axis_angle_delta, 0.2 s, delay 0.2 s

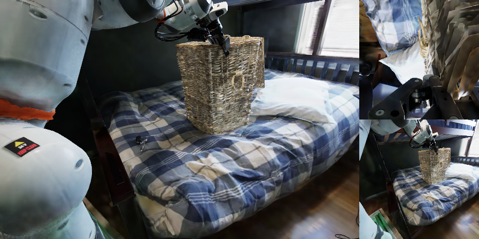R 844 113 445, 49 -22 -84, 43 90 2, 21. Camera 19 -300 573, 65 60 -46, 63 -77 -10

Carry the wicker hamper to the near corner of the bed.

position: -6.3 1.4 8.1; rotation: -0.59 0.74 -0.31 9.4; gripper: 0.0
